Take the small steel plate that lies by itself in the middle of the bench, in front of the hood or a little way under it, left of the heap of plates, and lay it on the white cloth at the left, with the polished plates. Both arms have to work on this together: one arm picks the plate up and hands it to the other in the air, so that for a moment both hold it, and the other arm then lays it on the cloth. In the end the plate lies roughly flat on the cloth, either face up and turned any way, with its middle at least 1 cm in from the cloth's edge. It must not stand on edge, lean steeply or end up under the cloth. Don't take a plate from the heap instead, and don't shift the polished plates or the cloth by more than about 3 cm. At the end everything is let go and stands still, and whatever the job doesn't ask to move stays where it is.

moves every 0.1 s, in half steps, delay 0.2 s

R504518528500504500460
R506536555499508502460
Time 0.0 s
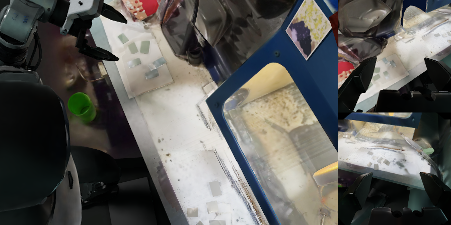C572 R507641207562560551561505421082e444639189 L468644337582554483484494401082e411645321

R508558592496512502471
R506570613496512505491
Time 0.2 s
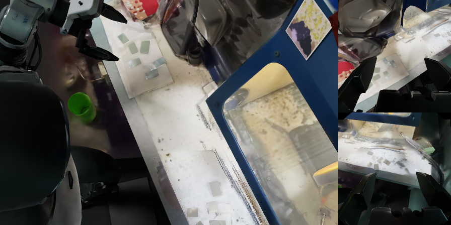C572 R508644210564560548557504418049e444640190 L468644337582554483484494401082e411645321

R503576641502510504500
R509574656508514499500
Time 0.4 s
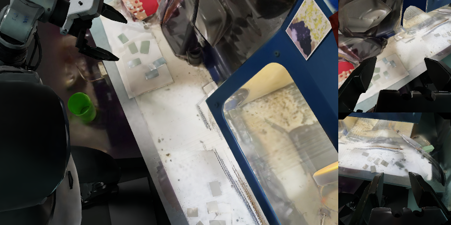C572 R510651215565564541553500415040e442637189 L468644337582554483484494401082e411645321

R506580653510520503500
R504584639508524506500
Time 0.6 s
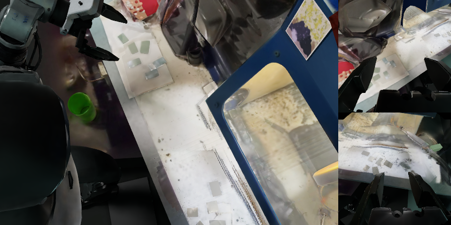C572 R512657227567564538550498414040e445634186 L468644337582554483484494401082e411645321

R501596627499526512500
R501606617490526513500
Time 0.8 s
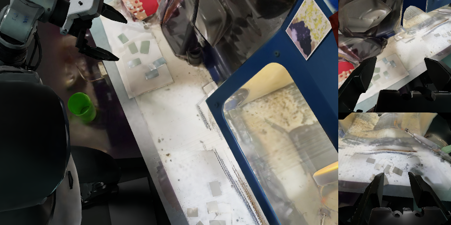C572 R514662240571560536543504410040e452641191 L468644337582554483484494401082e411645321

R510596599487526507500
R518584582486528505500
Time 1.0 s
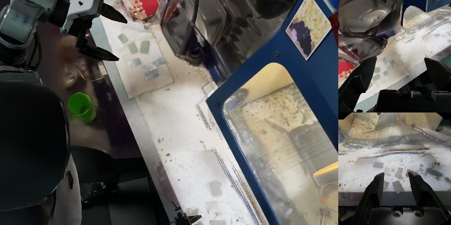C572 R515671251571564530534505406040e457650202 L468644337582554483484494401082e411645321

R523562558490522500500
R526548545493514500500
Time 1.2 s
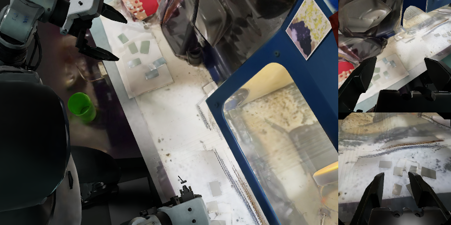C572 R516680258571567521526502403040e458655212 L468644337582554483484494401082e411645321

R517524523495506496500
R508504519
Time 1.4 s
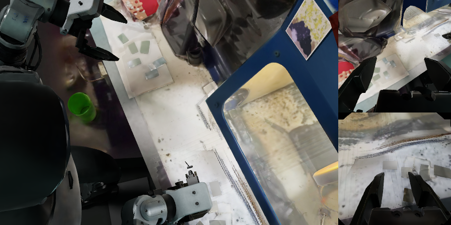C572 R518685261572568514520499402040e459657218 L468644337582554483484494401082e411645321

R503492512
R502488514505496496500
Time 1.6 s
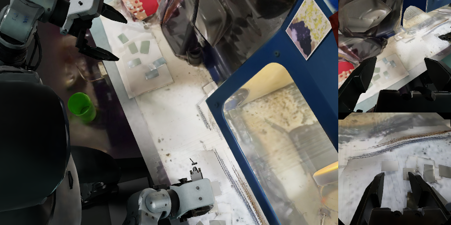C572 R519687261572568511518497402040e460657219 L468644337582554483484494401082e411645321

R502488514505496496500
R502486514505498496500
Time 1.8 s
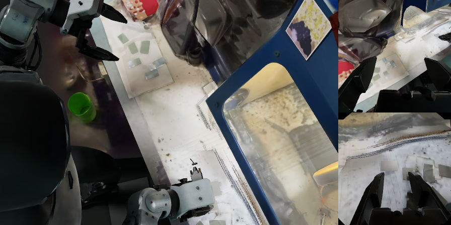C572 R519687262572568512518497402040e460657219 L468644337582554483484494401082e411645321

R501488511
R501490508
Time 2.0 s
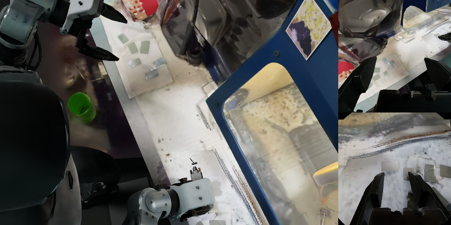C572 R519687262572568513519498402040e460657219 L468644337582554483484494401082e411645321

R502494504
R502496504
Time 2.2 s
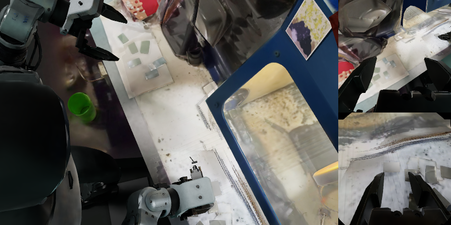C572 R519686263573567513519499402040e460657219 L468644337582554483484494401082e411645321

hold
hold
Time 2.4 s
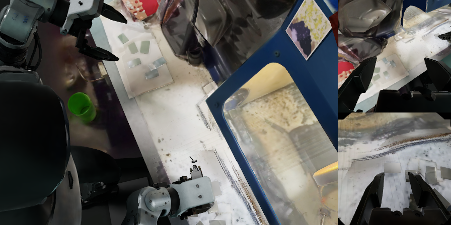C572 R519686263573567514519499402040e460657220 L468644337582554483484494401082e411645321

hold
hold
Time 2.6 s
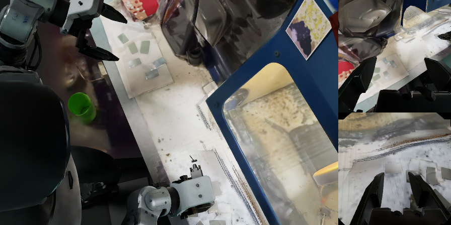C572 R519686263573567514519500402040e460657220 L468644337582554483484494401082e411645321

R508504506
R516506515
R515514514
R511520506
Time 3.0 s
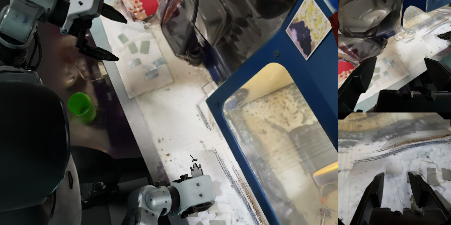C572 R520685265573566514520500402040e461657221 L468644337582554483484494401082e411645321

R504522498
R503518500
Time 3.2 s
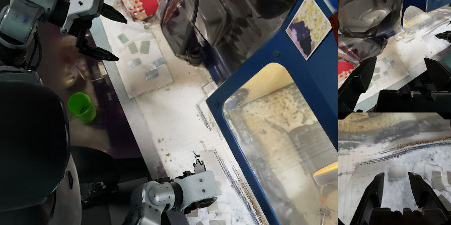C572 R521687266573567514519499402040e461657222 L468644337582554483484494401082e411645321

R500510500
R500508500
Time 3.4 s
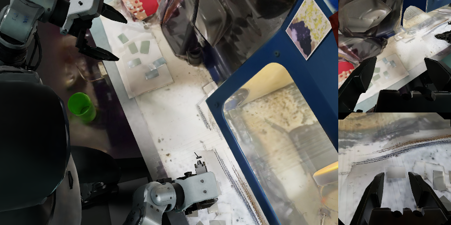C572 R522688265573566514519499402040e461657222 L468644337582554483484494401082e411645321

R498506499
R498506499
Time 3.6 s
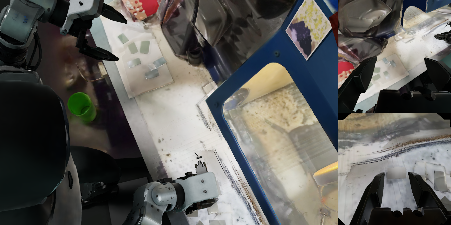C572 R522688266574566514519499402040e461657222 L468644337582554483484494401082e411645321

R496506499
R496506499
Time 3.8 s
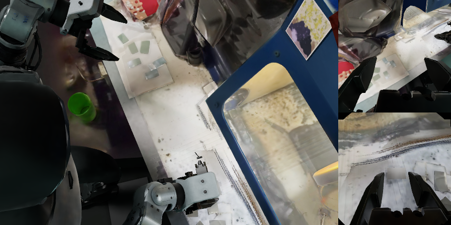C572 R522688266574566514518500402040e461657222 L468644337582554483484494401082e411645321

R498506499
R498506499
R496506499
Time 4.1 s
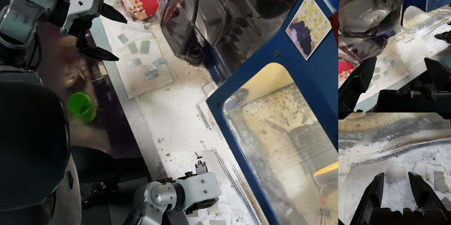C572 R522688266574566514518500402040e461657222 L468644337582554483484494401082e411645321

R496504499
R496504499
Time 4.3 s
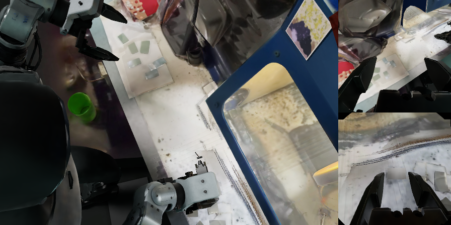C572 R522688266574566514518500402040e461657222 L468644337582554483484494401082e411645321

R496504499
R498504499
hold
R498504499
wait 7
R496504499499500502494
R496504499499500502494
R497504498499500502488
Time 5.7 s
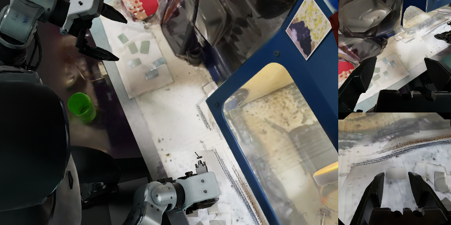C572 R522688266574566514519499402039e461657222 L468644337582554483484494401082e411645321

R497504498499500502488
R497504498499500502488
